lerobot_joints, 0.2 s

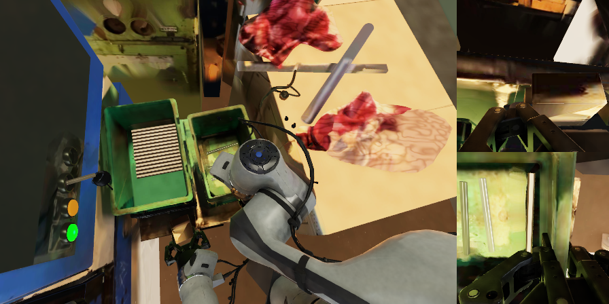R joints 4 -19 -49 -154 -20 134 -61, 272 -470 148, -6 6 -100, -51 86 8, 13. L joints -68 42 21 -128 19 210 -28, 407 -306 19, 40 -50 -77, 78 62 0, 66. Camera 347 -365 857, -1 -30 -95, -96 -28 10
{"right_j1.pos": 3.6, "right_j2.pos": -19.5, "right_j3.pos": -49.2, "right_j4.pos": -153.7, "right_j5.pos": -19.8, "right_j6.pos": 133.9, "right_j7.pos": -61.0, "right_grip.pos": 15, "left_j1.pos": -68.1, "left_j2.pos": 42.4, "left_j3.pos": 21.0, "left_j4.pos": -128.2, "left_j5.pos": 19.5, "left_j6.pos": 210.3, "left_j7.pos": -27.7, "left_grip.pos": 75}

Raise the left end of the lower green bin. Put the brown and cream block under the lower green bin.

{"right_j1.pos": 9.0, "right_j2.pos": -15.2, "right_j3.pos": -53.6, "right_j4.pos": -141.5, "right_j5.pos": -9.5, "right_j6.pos": 119.8, "right_j7.pos": -68.0, "right_grip.pos": 0, "left_j1.pos": -67.6, "left_j2.pos": 36.0, "left_j3.pos": 18.9, "left_j4.pos": -132.0, "left_j5.pos": 23.4, "left_j6.pos": 208.1, "left_j7.pos": -25.7, "left_grip.pos": 29}
